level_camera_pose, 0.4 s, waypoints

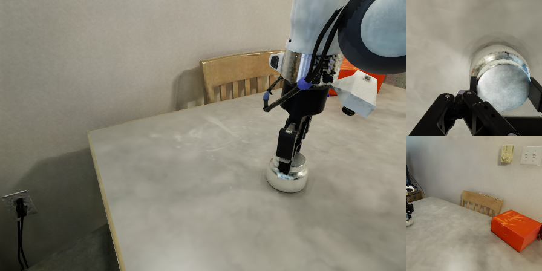R 175 296 405, 0 100 0, -56 0 -83, 62. Camera 353, 0 51 86, 100 1 0
R544574351500600500444500417062

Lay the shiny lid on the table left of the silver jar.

R544571351500600500444500417022
